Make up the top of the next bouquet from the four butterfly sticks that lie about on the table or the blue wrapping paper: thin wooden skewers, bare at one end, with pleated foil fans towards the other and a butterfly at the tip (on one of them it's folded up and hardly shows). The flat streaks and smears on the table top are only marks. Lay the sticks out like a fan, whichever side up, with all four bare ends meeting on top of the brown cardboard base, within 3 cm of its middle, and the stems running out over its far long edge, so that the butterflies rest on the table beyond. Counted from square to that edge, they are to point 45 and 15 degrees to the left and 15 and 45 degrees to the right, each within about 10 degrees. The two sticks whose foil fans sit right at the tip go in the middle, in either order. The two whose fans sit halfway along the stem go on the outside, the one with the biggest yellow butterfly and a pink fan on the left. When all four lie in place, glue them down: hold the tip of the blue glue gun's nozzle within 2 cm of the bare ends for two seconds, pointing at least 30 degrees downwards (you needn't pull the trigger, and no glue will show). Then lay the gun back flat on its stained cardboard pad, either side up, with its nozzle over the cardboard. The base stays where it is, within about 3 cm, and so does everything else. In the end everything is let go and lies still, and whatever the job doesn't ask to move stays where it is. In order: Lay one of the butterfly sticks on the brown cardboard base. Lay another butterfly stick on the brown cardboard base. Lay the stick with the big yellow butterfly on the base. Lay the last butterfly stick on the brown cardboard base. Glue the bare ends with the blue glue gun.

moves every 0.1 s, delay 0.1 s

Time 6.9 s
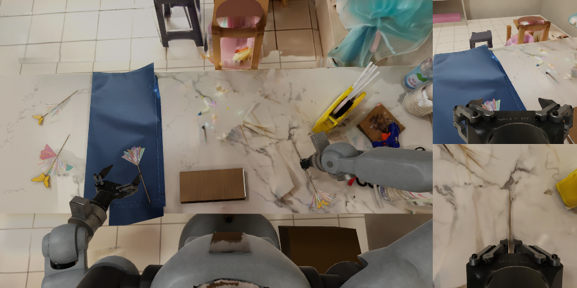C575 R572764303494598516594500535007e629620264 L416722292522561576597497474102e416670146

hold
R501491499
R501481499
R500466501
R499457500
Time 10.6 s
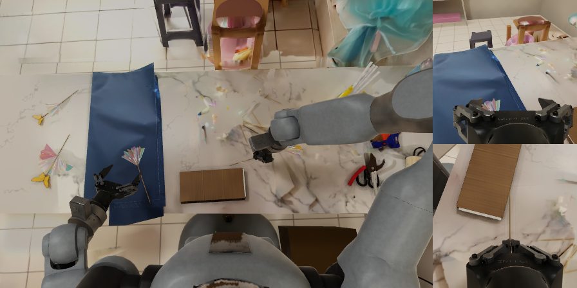C575 R523748304478597492466500594002e585599294 L416722292522561576597497474102e416670146

R479500501500481500500e490512508
R476500502500482501500
R476500501499482501500
R477500502499481501500e489514508
R478500503500481501500e494519508
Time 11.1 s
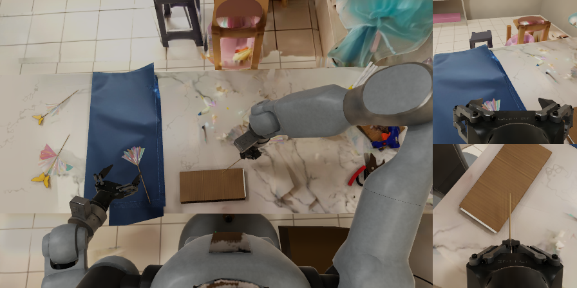C575 R512748304482597484436501577002e575602299 L416722292522561576597497474102e416670146

R476500501499482502500
R476499501499482501500
R477500502500481500500e489520507
R477500502500481500500e495526507
R474500500499483502500
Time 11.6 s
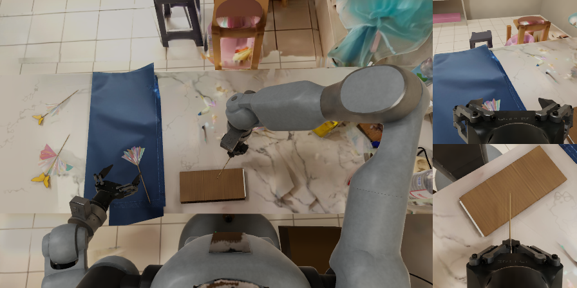C575 R501747304488597478413501549002e569610302 L416722292522561576597497474102e416670146

R476501502499483501500
R480503502499483500500e488526506
R484510502500486500500e497536505
R485515499499492502500
R492511499499496501500
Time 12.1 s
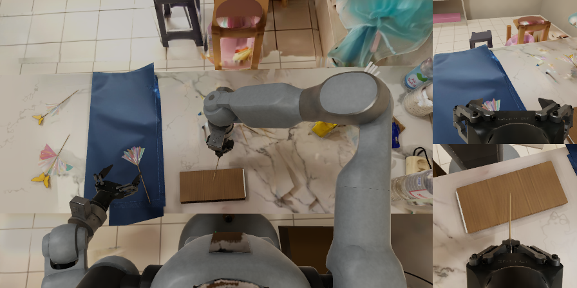C575 R491750305494596474403500523002e564622305 L416722292522561576597497474102e416670146

R497510501e506524501
R499511502e511529500
R498511498499500500500
R499508499
R499507500e507519498
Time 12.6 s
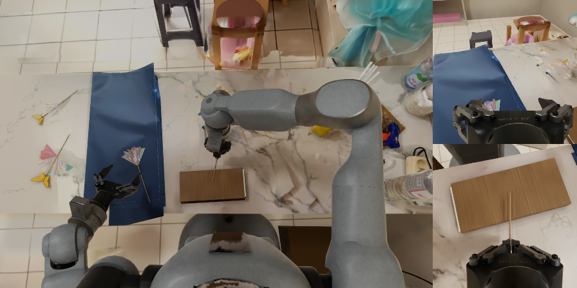C575 R490755305495596473402500520002e564632305 L416722292522561576597497474102e416670146

R500505500e511522498
R499505498
R500506500
R501507501
R500505501e508517497
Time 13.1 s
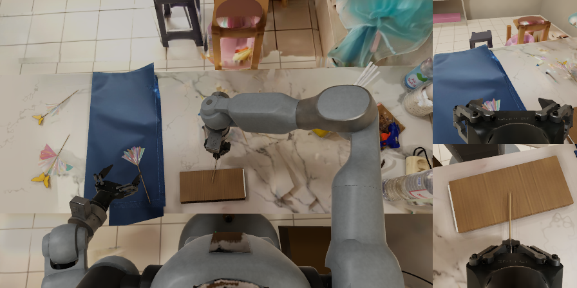C575 R489758305495596473402500519002e566638305 L416722292522561576597497474102e416670146

R500503500e508516497
R499501498
hold
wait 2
R502500502
R502500503
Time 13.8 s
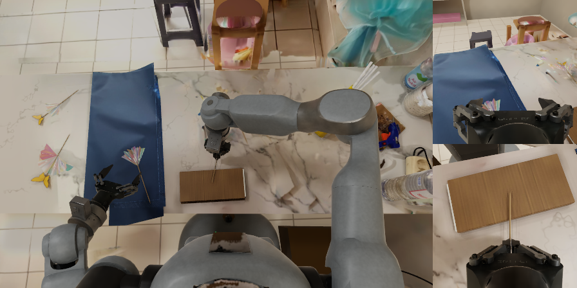C575 R489758305495596473402500519002e568643304 L416722292522561576597497474102e416669146

R501500503500500501521 Le491491499
R501500502500500501521e505506498 Le491491499
R500500500500500500516e504506498
R499500498500500500505
hold
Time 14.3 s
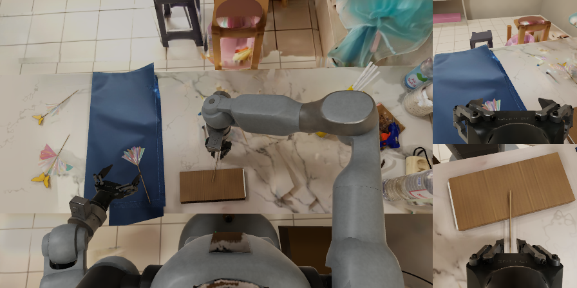C575 R490758306495596473402500519023e569644303 L416722292522561576597498474102e414667145

hold
hold
hold
R500496500500500500482
R500493500500500500482
R501485501500500500488 Le489488499
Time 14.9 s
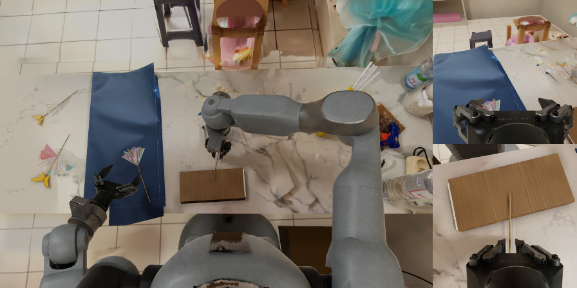C575 R490758305495596474402500519011e570643303 L416722292522561576597497474102e414667145

R502479501e511497498 Le486485499
R508477503e516496497
R512479501501499501500
R522484503502499500505
R528489505502499499505 Le488487500
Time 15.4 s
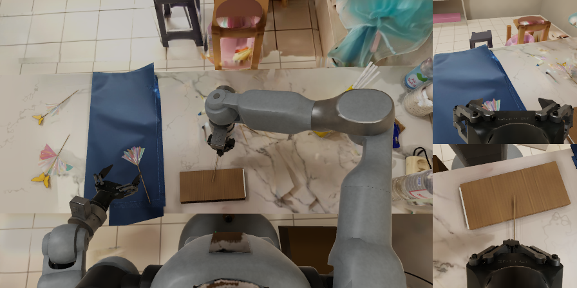C575 R494748306494597475402499519000e577640302 L416722292522561576597497474102e410663145

R534494505502498499540 L500501500499502500460e481483503
R535496505503498499540 L501503498498504501460
R535496505503499499540 L499503498497508501460
R534496504502498500529 L499503498496511502460e466482515
R535496505502498500517 L495505499495514503464e459477521
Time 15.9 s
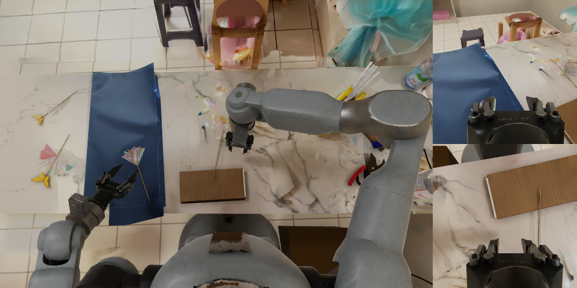C575 R510745309496598479401500516047e590635298 L418723292529564572594497465054e400658149

R535497505503499499508 L498507497494516503477
R534496505503499499500 L495506498495516504491
R534496504502499500500 L497506498495517504500
R535496505502499500500 L496507498495517505500e465478532
R535497505503499499500 L496506498495517505500e468477533
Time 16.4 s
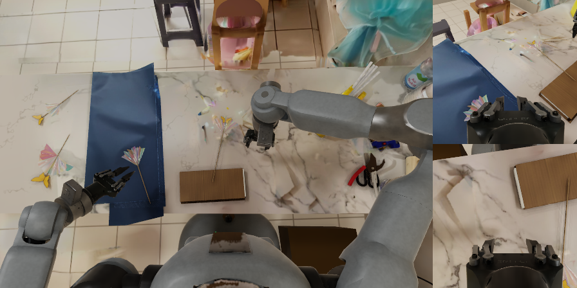C575 R526744312497599483401500514059e602631292 L418725290543571556581497441025e383649160

R534496505503498499500 L496506497495516505500
R534496504502498500500 L495506499496516506500
R535496505502499500500e525500478 L497506498496517506500
R535496505503499499500e524502477 L497505499497517506500
R534497504 L497506499497517506500
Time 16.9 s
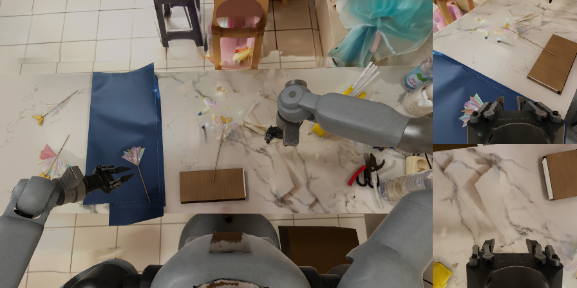C575 R546742315499599489401500511059e615629282 L418729288551580532556498417025e368640179

R533497503502499500500 L497506499497517506500
R534496506503499500500 L497505499498517506500
R534496505503499500500 L497505499498516506500
R535496505 L498505499498516506500
R535496504502499500500 L498505499499517507500
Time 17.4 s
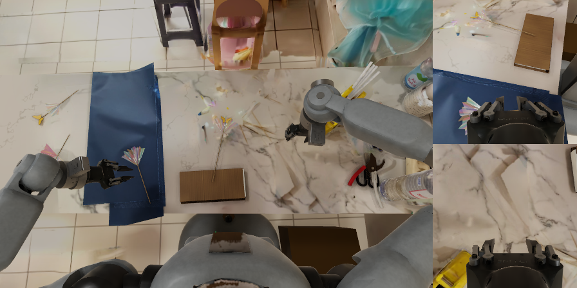C575 R563740318499600493400500509059e626628270 L418732287549586512527498404025e361636195

R535496507503499500500 L498505499499517507500
R535497505503499500500 L499505499500517506500
R535497506503500499500 L498505499500517506500
R535496505502500499500 L498505498500517507500
R534496506503499500500 L499504499501518507500
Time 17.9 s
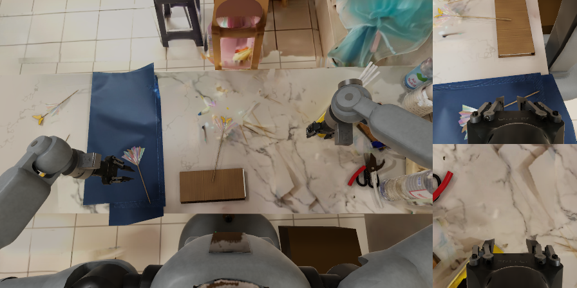C575 R581739321500600498400500506059e633627259 L418735286540592496495498400025e359633209

R535496507503499500500 L500504498501518506500
R535496506502500500500 L500504499502517506500
R538495507503500499500 L500505498502517506500
R540496506503499498500 L501505497502518506500
R539498505502499499500e495470498 L501505497503518506500
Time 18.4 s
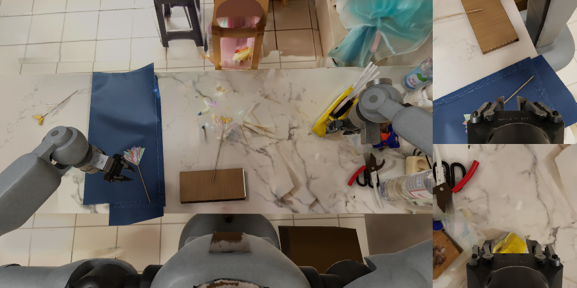C575 R598737324499600504400499504059e635618252 L417737285526596488464499407025e358631220

R538498506502499499500 L501505497503517505500
R540498506503500498500 L501505496503517505500
R538499505503500499500 L501505497504518505500
R537500505502500500500e499489496 L502504496504518505500
R538499505502500499500e498491498 L502504497504518505500
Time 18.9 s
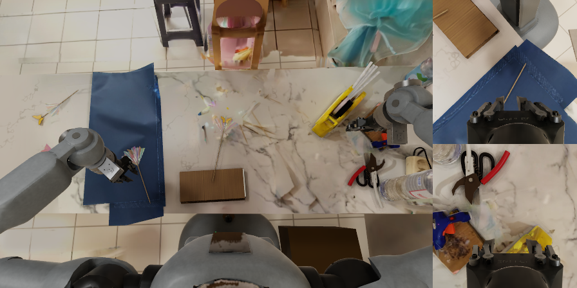C575 R615737327499600509400499501059e634610249 L417740284512599489436499423025e358630226

R539498507503499498500 L502505497504518504500
R537499506503499499500 L502505497505517503500
R538499505503500500500 L501505497505517503500
R538499505e496492503 L502507496505516503500
R538499506502500500500e493488509 L502509496505515503500
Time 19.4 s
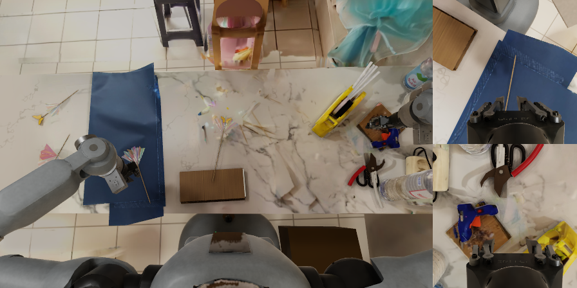C575 R633737330499599514400499499059e635609247 L417743284502600496415500448025e359630228

R540498506503499498500 L502515496503511501500
R540499505503500499500 L501520497502508501500
R538499505503500500500e494495511 L498523499501504501500
R537500505e491493516 L499522499
R526500501500500498500 L497514500
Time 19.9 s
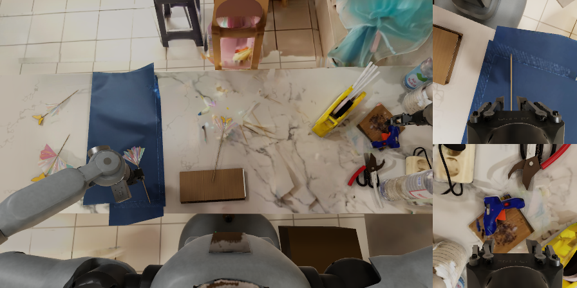C575 R650737333498598519400498497059e633607251 L418752282500600500408500462025e359630231

R521504501501500498500 L498509500e502495511
R517507502 L498507502e502495511
R517507501501500500500e494502513 L497505502
R513507502e494501513 L498502503
R511508499 L499500503
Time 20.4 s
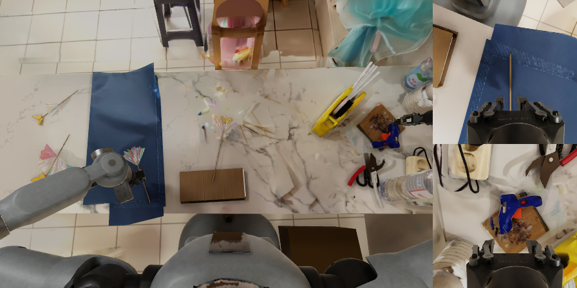C575 R659739335498598521400499496059e631607255 L418756282500600500408500461025e360629235

R506508499 L499500502
R504506501 L499500502
R503504502 L499500502
R502504501
R501504501
